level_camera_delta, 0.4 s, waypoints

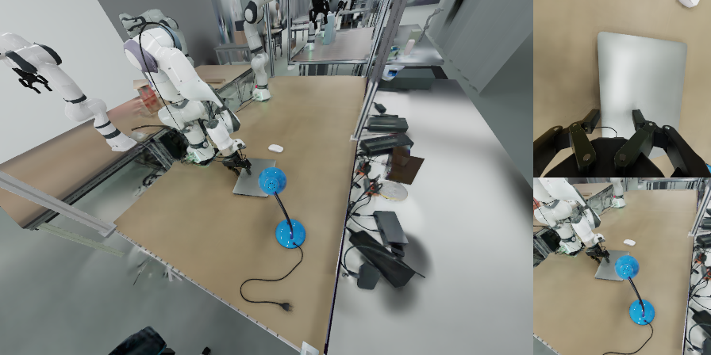R -231 720 676, 21 98 -4, 96 -22 -19, 63. Camera 745, -9 75 66, 99 12 0

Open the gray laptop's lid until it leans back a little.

R510484497500500499500
